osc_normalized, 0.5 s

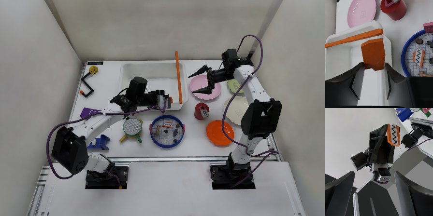R 331 -108 296, 4 90 -43, -65 -30 -70, 68. L 296 22 217, 29 -84 -47, -84 1 -54, 32. Camera -201 36 959, 52 0 -85, -1 -100 0

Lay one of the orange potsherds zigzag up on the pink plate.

[0.026, 0.139, 0.001, 0.103, 0.089, 0.005, -0.54, 0.098, -0.006, 0.151, -0.199, -0.109, 0.002, 1.00]
